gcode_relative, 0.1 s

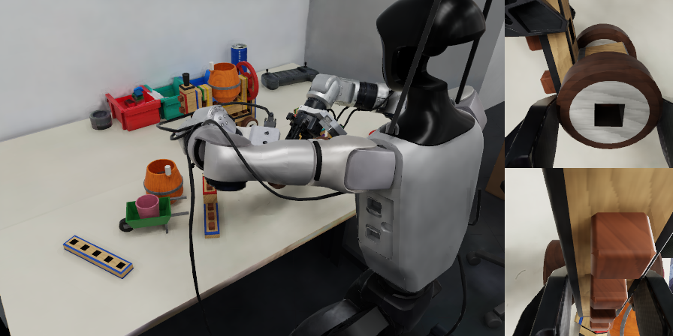R 235 67 140, -25 74 -62, 6 65 76, 31. L 254 128 133, -6 -64 -76, -56 65 -51, 51. Camera -325 574 625, 67 -49 -57, -59 -81 0

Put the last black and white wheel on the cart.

T1 G91 G1 X-0.4 Y1.2 Z2.2 A0.4 B-0.1 C0.2 S0.0
T2 G91 G1 X-1.1 Y-1.5 Z-2.8 A-0.1 B0.3 C-0.4 S9.7
